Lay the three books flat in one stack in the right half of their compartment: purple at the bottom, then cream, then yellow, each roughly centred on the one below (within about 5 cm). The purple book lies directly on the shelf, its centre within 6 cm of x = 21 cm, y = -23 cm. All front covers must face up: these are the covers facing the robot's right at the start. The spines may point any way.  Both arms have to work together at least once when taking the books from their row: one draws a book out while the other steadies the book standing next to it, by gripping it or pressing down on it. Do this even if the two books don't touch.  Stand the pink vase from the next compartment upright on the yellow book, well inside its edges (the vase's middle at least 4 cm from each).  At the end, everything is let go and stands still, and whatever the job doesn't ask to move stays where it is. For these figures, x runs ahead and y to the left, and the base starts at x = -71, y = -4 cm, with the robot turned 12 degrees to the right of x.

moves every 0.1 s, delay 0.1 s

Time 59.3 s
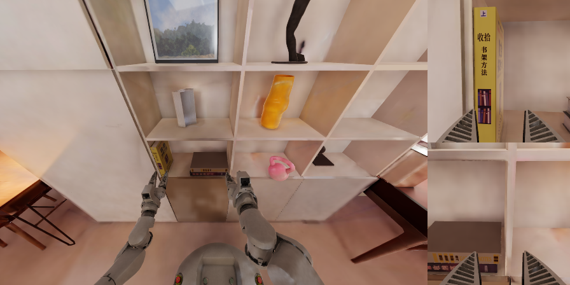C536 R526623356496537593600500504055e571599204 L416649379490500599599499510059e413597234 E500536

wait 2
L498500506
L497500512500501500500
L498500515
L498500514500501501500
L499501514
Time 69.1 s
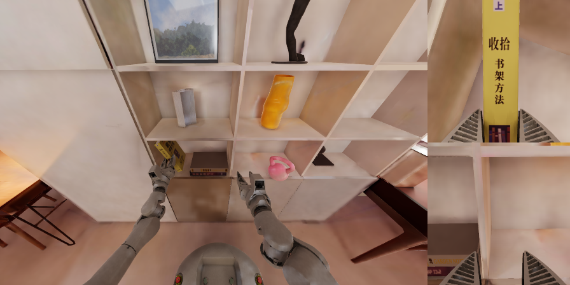C536 R542627358500534594600500500055e578596200 L427635401493500600593463506044e416599242 E500536

R513504501501501500500 L511494494500503484490
R510504500 L510495495500502488490
R511504500 L510495495500502489490
R513503501500501500500 L511492496500502487490
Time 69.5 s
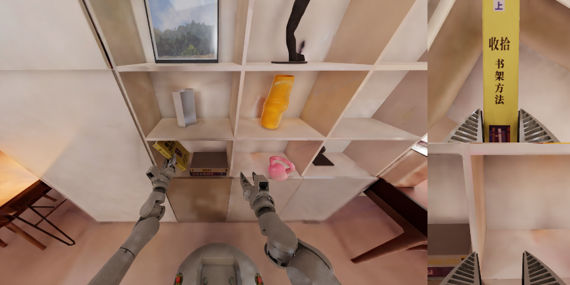C536 R546628359501533594600500499055e579595199 L430632399496500600585447503044e416599239 E500536

R513504501 L511491496500502487490
R513504501501501500500 L513494495500502488490
R514504501 L515495495500502488490
R515505501501501500500 L517495496500501488490
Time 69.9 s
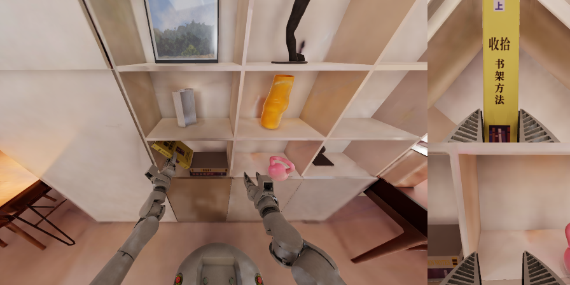C536 R551629359502532595600500498055e581594199 L433629398498500600575434502044e417599236 E500536

R511504500 L513496497500501491490
R511504500500501500500 L514500497500501492490
R513504501500502500500 L516502497500501491490
R515504501 L519502497500501489490
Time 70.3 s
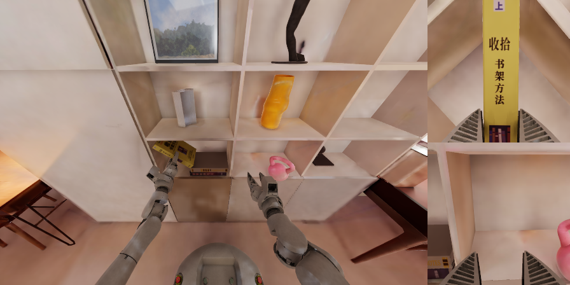C536 R556630360504531595600499496055e582594198 L437627396498500600566425501044e419600234 E500536

R515504501501501501500e507498500 L521502497500502489490
R509503501 L516502498500502493490
R509504501 L516503498500502494490
R512503501501501500500 L519504498500501492490
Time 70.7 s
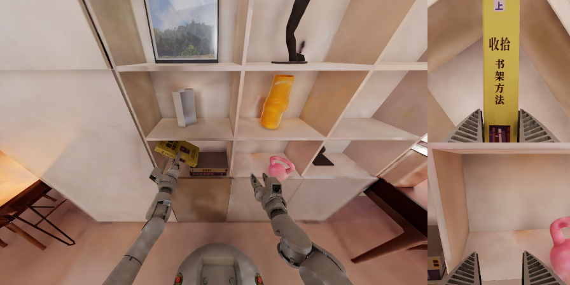C536 R561631360505530595600500495055e584593198 L442627395499500600556417500044e423602233 E500536

R515504501 L521506497499501491490
R515504501 L520505497499501491490
R513503501500501500500 L518504497500502492490
R513504501501502500500 L520505498500502492490
